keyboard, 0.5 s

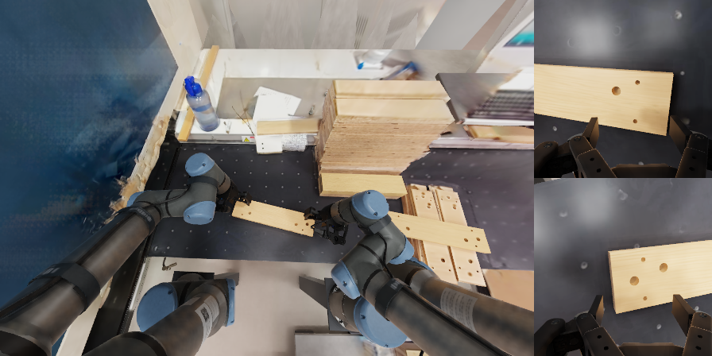R 185 732 164, -26 96 7, -91 -27 30, 73. L -125 727 243, 25 97 -6, -95 26 18, 75. Camera 811, -1 90 45, 100 1 0

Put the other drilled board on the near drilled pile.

R> a5 f3 q1 L> a4 f3 i1 e2 x1
